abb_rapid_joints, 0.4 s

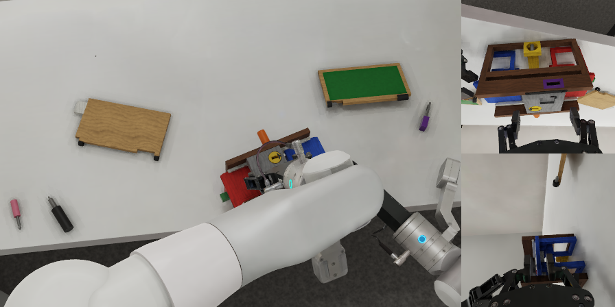R joints 14 14 -15 -51 92 31 31, 561 -137 69, 80 60 -1, 0 -1 -100, 22. L joints -80 -1 104 -60 33 0 -70, 547 -24 126, 47 14 -87, -29 96 0, 68. Camera 193 89 1060, 38 -5 -92, -12 -99 0
T_ROB_R: MoveAbsJ [14.4,14.5,-14.5,-51.3,92.3,31.4,31.4], vmax, fine, tool0;
T_ROB_R: g_MoveTo 21.9;
T_ROB_L: MoveAbsJ [-80.0,-1.5,103.9,-60.3,32.7,-0.3,-70.4], vmax, fine, tool0;
T_ROB_L: g_MoveTo 68.4;

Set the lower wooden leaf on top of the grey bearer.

T_ROB_R: MoveAbsJ [12.8,15.7,-14.9,-56.0,87.1,22.4,28.0], vmax, fine, tool0;
T_ROB_R: g_MoveTo 27.7;
T_ROB_L: MoveAbsJ [-80.1,-1.5,104.0,-60.2,32.5,-0.3,-70.3], vmax, fine, tool0;
T_ROB_L: g_MoveTo 68.7;
